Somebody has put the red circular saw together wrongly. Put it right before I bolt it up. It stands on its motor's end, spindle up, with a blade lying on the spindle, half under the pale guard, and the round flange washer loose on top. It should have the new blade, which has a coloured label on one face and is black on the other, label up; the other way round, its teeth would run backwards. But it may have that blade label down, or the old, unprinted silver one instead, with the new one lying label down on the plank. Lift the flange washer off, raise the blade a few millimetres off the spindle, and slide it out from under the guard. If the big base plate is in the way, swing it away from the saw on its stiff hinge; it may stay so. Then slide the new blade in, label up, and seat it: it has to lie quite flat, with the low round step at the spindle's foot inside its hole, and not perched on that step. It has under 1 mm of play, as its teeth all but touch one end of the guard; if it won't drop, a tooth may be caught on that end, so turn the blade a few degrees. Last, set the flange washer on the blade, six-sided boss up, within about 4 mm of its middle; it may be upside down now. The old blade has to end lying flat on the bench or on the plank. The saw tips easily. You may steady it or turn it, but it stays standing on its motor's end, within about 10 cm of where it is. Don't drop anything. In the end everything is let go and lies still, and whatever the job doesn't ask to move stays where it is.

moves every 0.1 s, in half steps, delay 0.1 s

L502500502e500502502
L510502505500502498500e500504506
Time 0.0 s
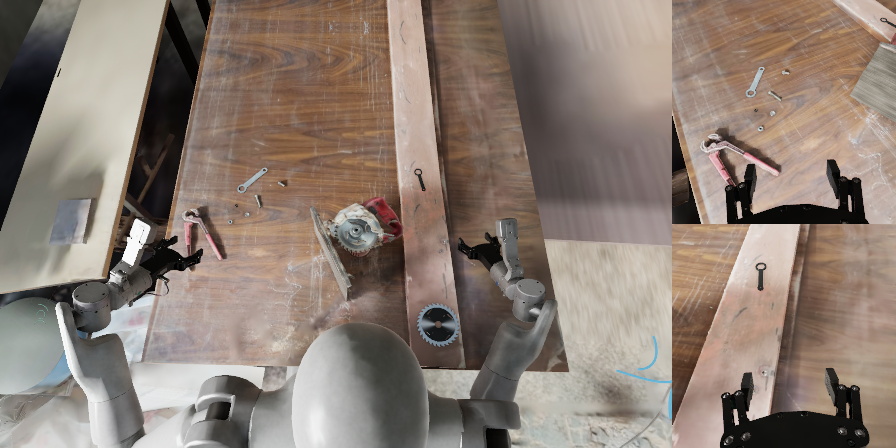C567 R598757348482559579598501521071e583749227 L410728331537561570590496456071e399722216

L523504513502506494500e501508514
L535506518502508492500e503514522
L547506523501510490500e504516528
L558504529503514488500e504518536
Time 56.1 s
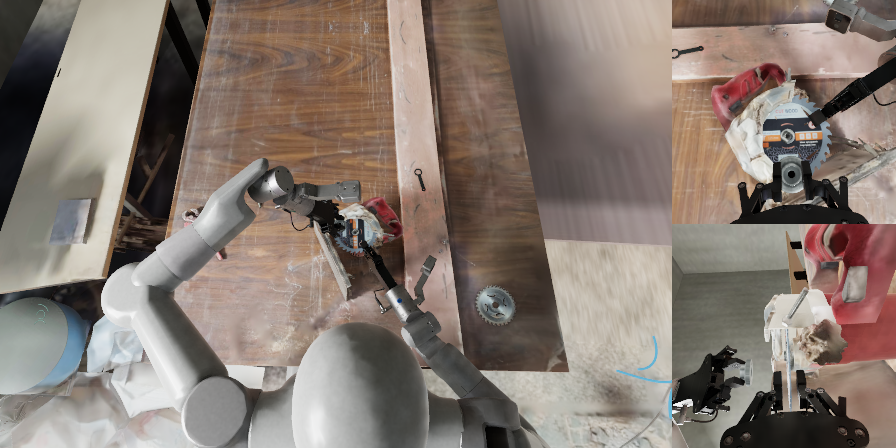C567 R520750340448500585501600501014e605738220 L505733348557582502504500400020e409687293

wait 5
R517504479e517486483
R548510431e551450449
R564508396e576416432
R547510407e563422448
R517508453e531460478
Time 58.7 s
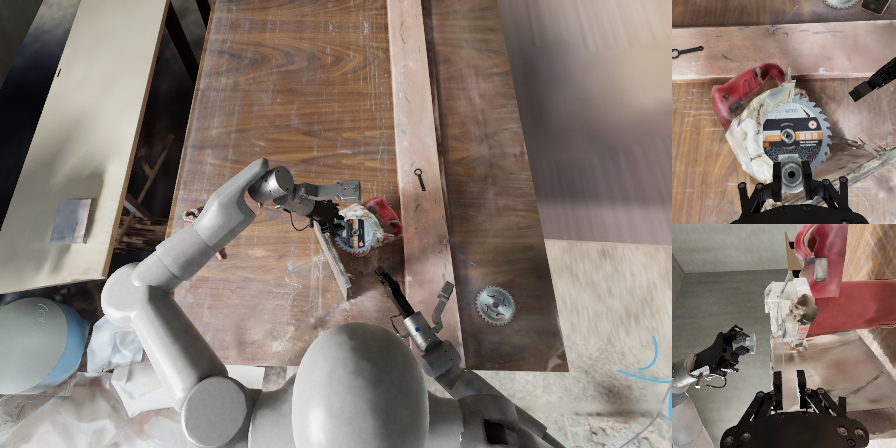C567 R530751323447500585501600501014e617726211 L505733348557582502504500400020e410687294

L516516499
L514514499
L516514501
L516516499
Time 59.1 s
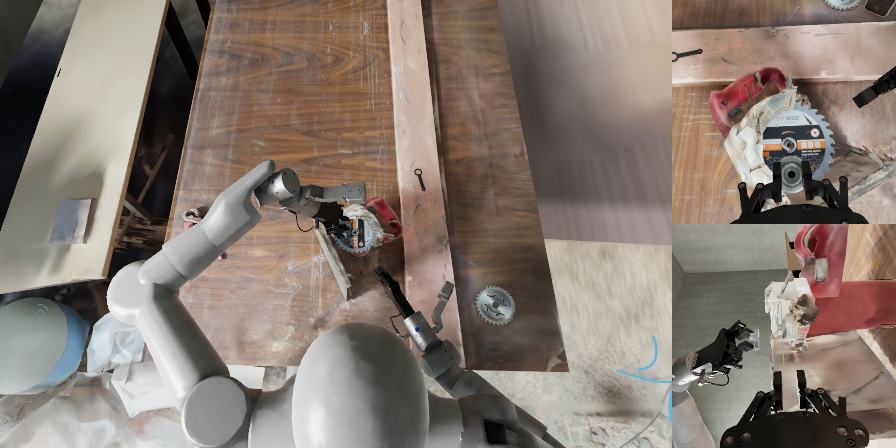C567 R530751323448500585501600501014e617726211 L508735348558582502503501400020e411688295

L510512499
L508510500
L510512501
L512512499
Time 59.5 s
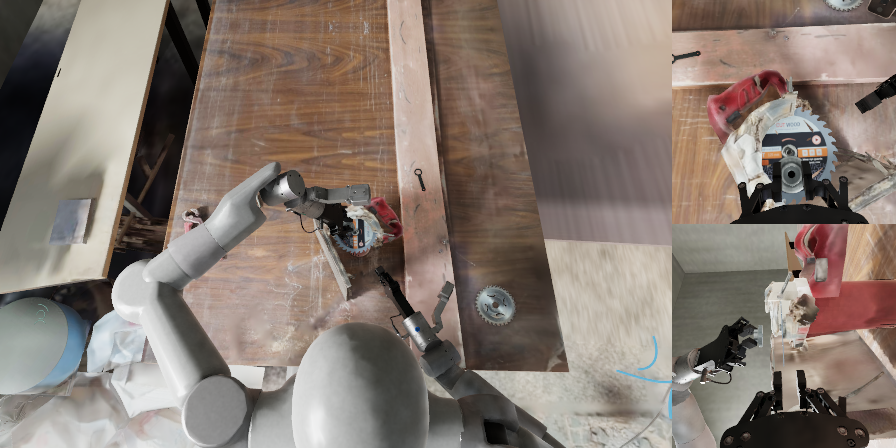C567 R530751323448500585501600501014e617726211 L511737348558582502503501400020e413689296

L510512499
L508510502
L506506500
L506506500
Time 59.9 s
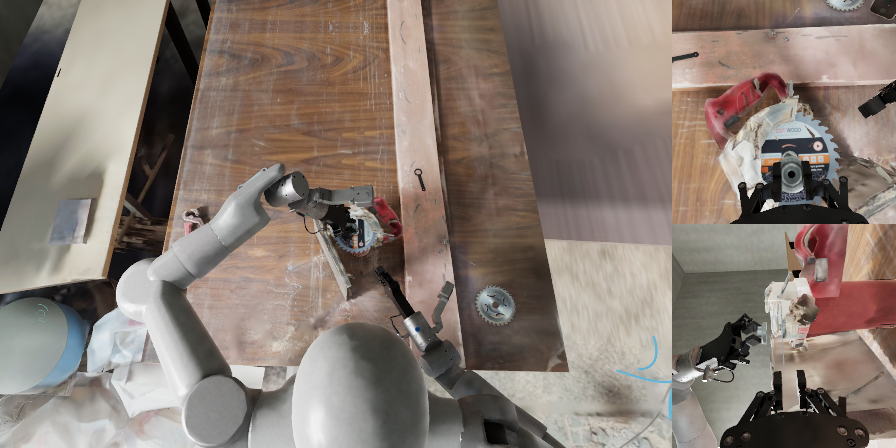C567 R530751323448500585501600501014e617726211 L512739348558582502503500400020e414690296

L506508500
L506510500
L506510502
L508510500
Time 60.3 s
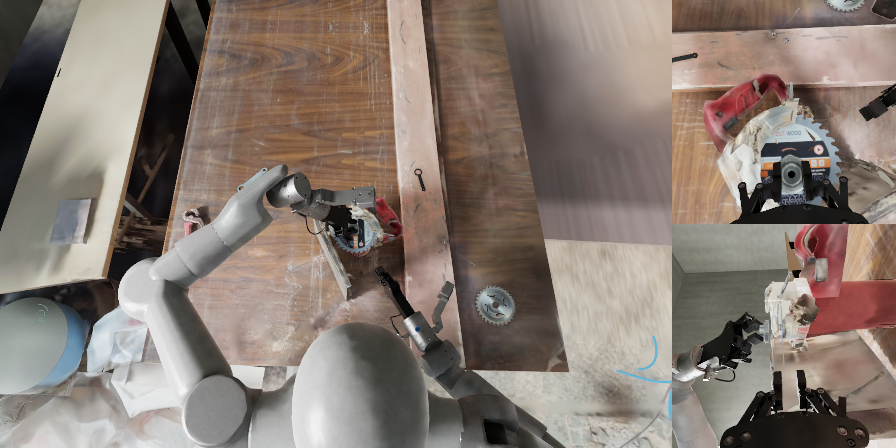C567 R530751323448500585501600501014e617726211 L514740348558582502503500400020e415691297

L508508500
L504506500
L502508500
L504510502
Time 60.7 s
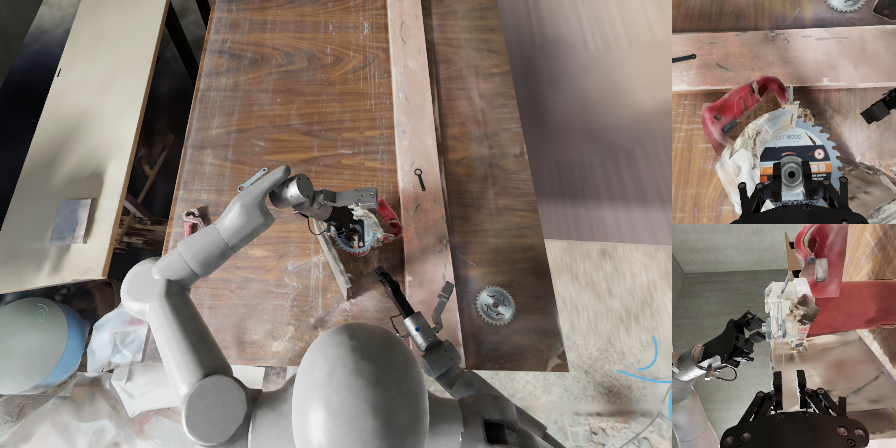C567 R530751323448500585501600501014e617726211 L515741348558582502503500400020e416691297

L506512500
L504512500
L502508500
L502504502
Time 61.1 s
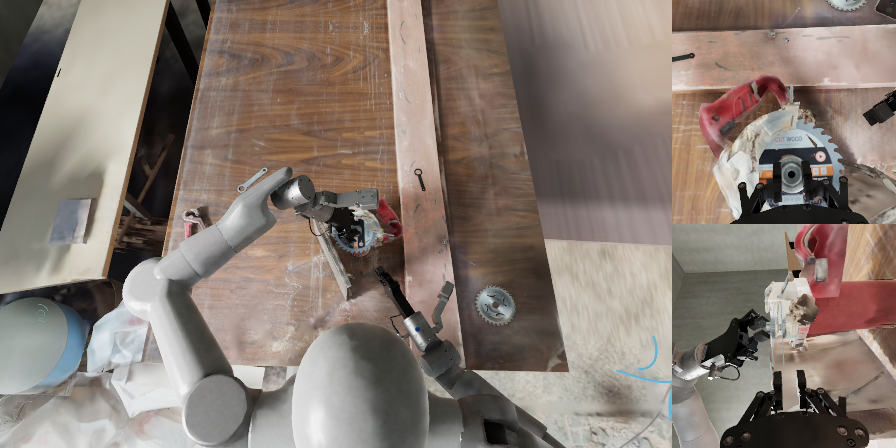C567 R530751323448500585501600501014e617726211 L515743348558582502504500400020e416692297

hold
hold
hold
L500506500
L500508500
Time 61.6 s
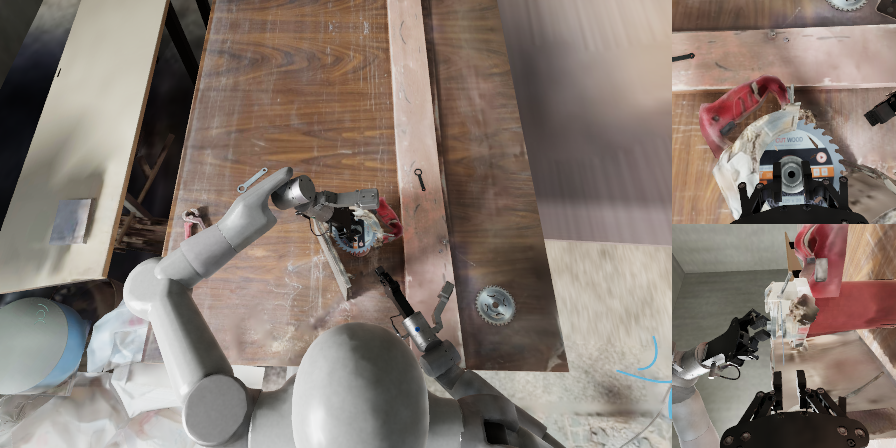C567 R530751323448500585501600501014e617726211 L516743348558582502504500400020e416692298

L500508500
L500506502
L500506500
L500506500
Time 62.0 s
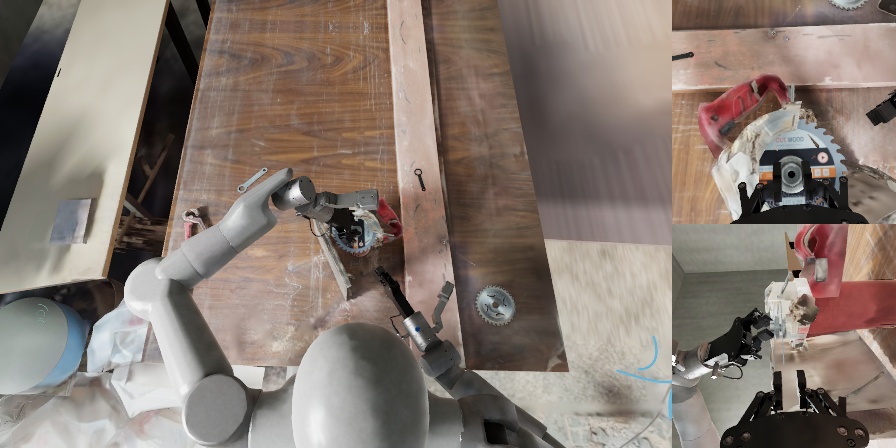C567 R530751323448500585501600501014e617726211 L516744348558582502504500400020e417693297

L500504500
hold
hold
hold
L500502500500500500515
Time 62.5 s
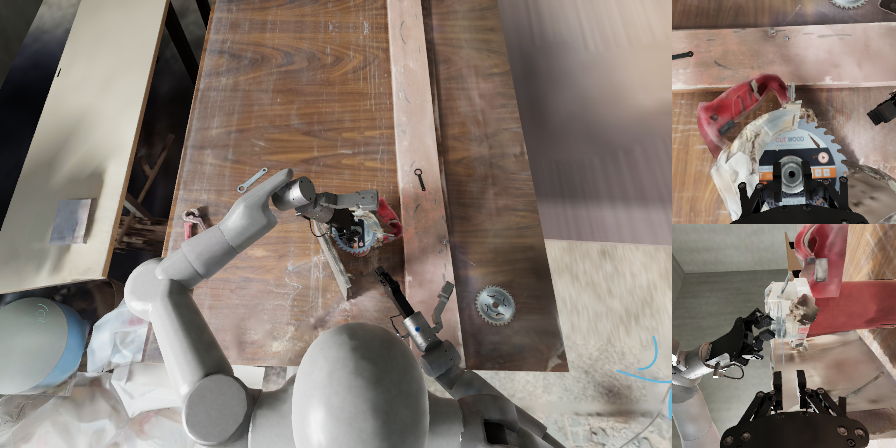C567 R530751323448500585501600501014e617726211 L516745348558582502504500400020e417693297

L500502500500500500515
L500500500500500500511
hold
hold
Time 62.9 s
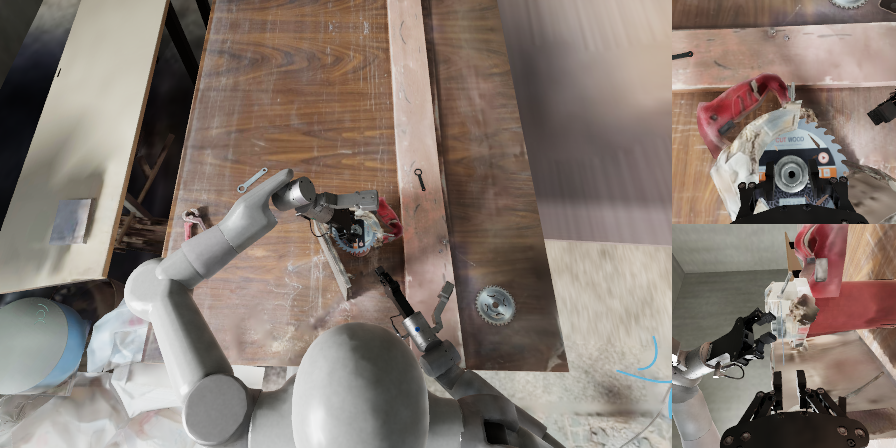C567 R530751323448500585501600501014e617726211 L516745348558582502503500400034e416692297

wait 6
L478464501e488480497
L436394500e461444482
L428374500e455436476
L462426504e477464487
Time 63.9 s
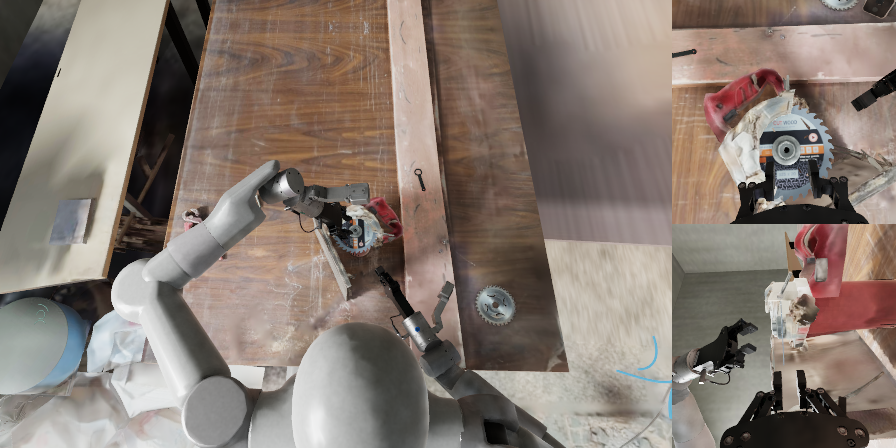C567 R530751323448500585500600501014e617726211 L510737347557582500503498400034e413688296

L492482498
L500500496
hold
hold
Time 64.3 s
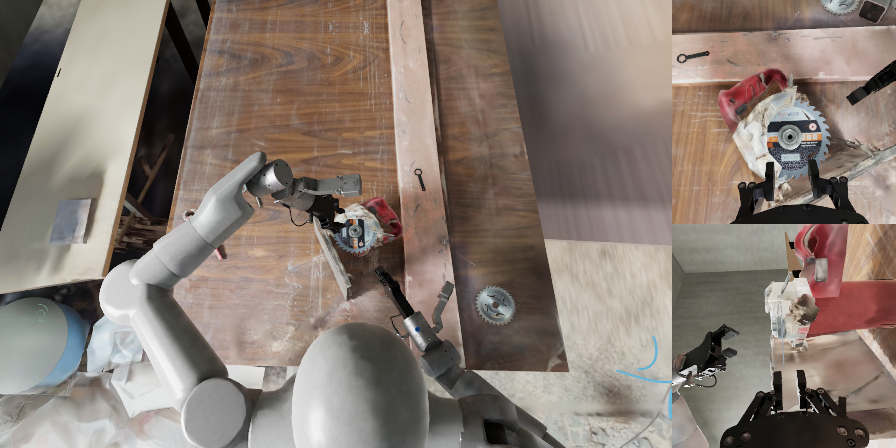C567 R530751323448500585500600501014e617726211 L505727348557582503504501400034e410684294

hold
hold
hold
hold
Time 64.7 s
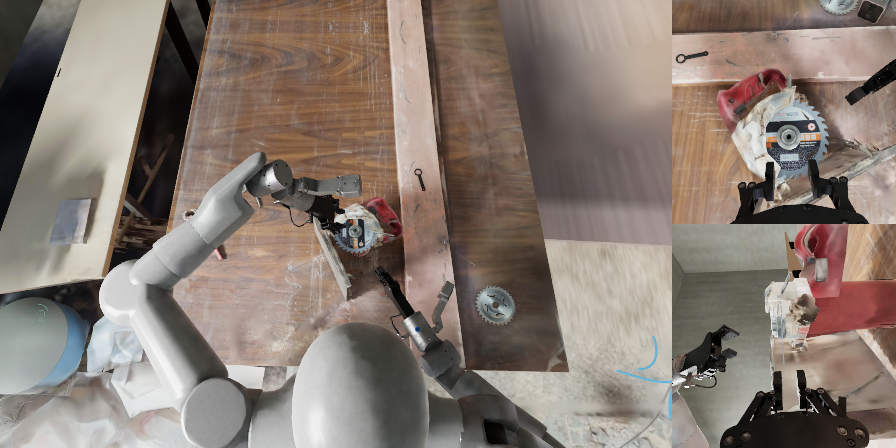C567 R530751323448500585500600501014e617726211 L505727348558582502504500400034e410684294

hold
hold
hold
hold
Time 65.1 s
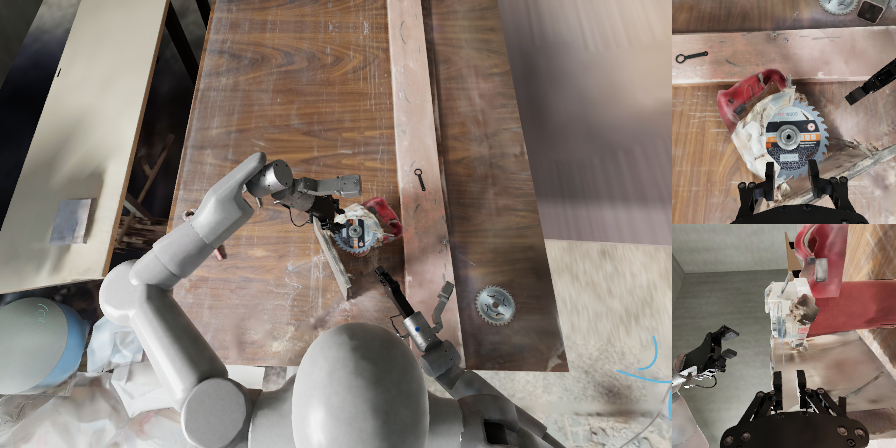C567 R530751323448500585500600501014e617726211 L505727348558582502503500400034e410684294

hold
hold
hold
hold
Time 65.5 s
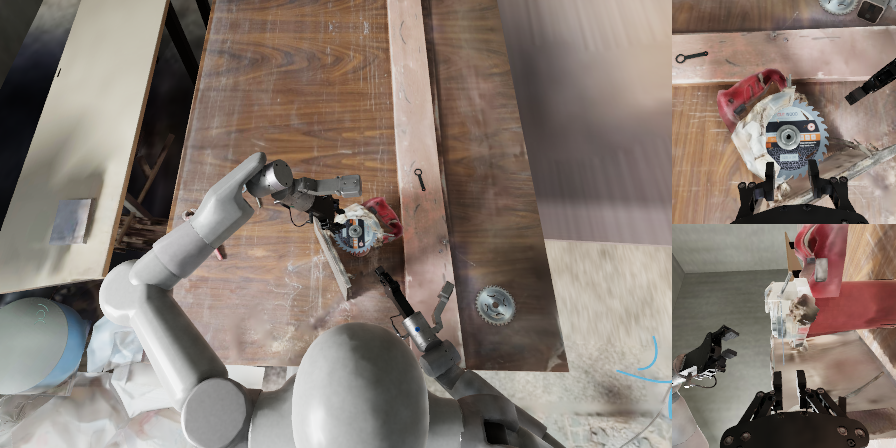C567 R530751323448500585500600501014e617726211 L505727348558582502504500400034e410684294

done
